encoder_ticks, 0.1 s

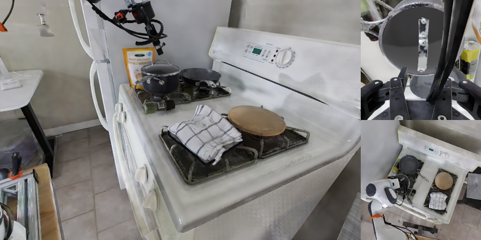R joints 9 9 24 -105 -28 125 69, 600 290 205, 37 -14 -92, 40 92 2, 45. Camera 225 -367 343, 51 68 -52, 81 -58 4
2151,2153,2318,853,1733,3471,2834,45

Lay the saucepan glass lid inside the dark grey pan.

2155,2175,2318,878,1728,3453,2832,45
